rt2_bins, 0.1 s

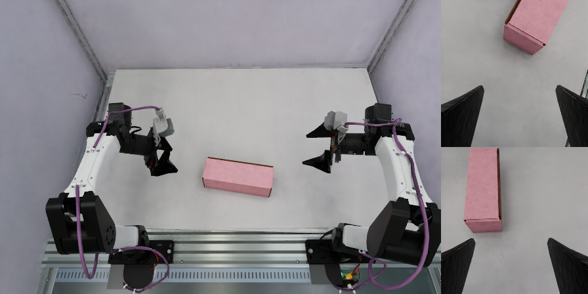R 248 -203 209, 25 92 -32, 97 -24 7, 84. L 248 201 162, 16 -80 -58, -94 -31 16, 84. Camera -167 21 946, 50 4 -87, 0 -100 -4

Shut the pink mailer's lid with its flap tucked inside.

0 128 128 128 128 128 128 1 128 128 128 128 128 128 1
